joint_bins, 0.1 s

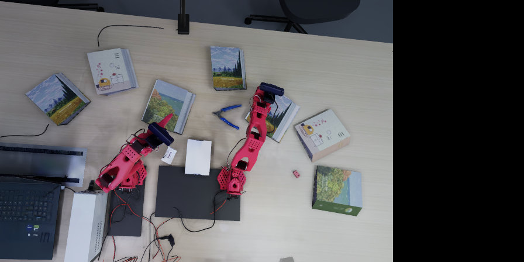R joints 15 42 -16 13 1, 357 -296 44, 73 -22 -64, -61 18 -77, 2. L joints 39 -58 55 51 9, 150 69 114, 52 -40 -75, -65 39 -66, 69. Camera -3 -5 945, 17 -4 -98, 6 -100 5

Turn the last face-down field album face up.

128 127 129 128 128 33 128 128 128 128 128 153
